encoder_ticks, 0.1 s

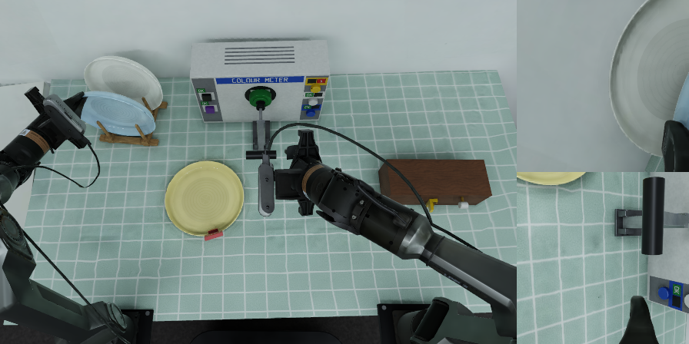R joints 52 81 -62 -29 43 -31, 283 -53 218, 59 25 -77, 79 0 61, 39. L joints 32 104 -55 74 -52 8, 455 385 183, 90 -32 -30, -42 -43 -80, 3. Camera 3 -5 858, 38 2 -92, 0 -100 -2
2638,2965,1344,1721,2533,1691,39,2417,3227,1422,2892,1462,2134,3

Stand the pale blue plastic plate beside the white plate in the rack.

2638,2965,1344,1721,2533,1691,40,2417,3227,1422,2892,1462,2133,23
